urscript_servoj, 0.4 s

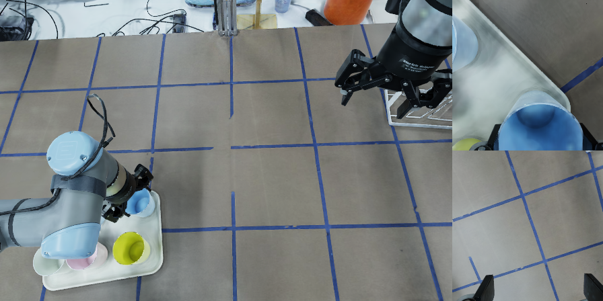R joints 88 -96 93 -87 -88 16, 454 -250 356, -1 3 -100, -31 -95 -2, 85. L joints -89 -90 -136 -44 90 -52, 377 243 71, 0 -1 -100, 80 -59 1, 75. Camera 181 -17 792, 42 4 -91, -1 -100 -5
servoj([1.5295, -1.6825, 1.6318, -1.5197, -1.5367, 0.2756]) # right
rq_move(0) # right
servoj([-1.5542, -1.5685, -2.3665, -0.7597, 1.5646, -0.9051]) # left
rq_move(28) # left

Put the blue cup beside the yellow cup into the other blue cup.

servoj([-1.4938, -1.4050, -2.2930, -1.0008, 1.5635, -0.8451]) # left
rq_move(151) # left
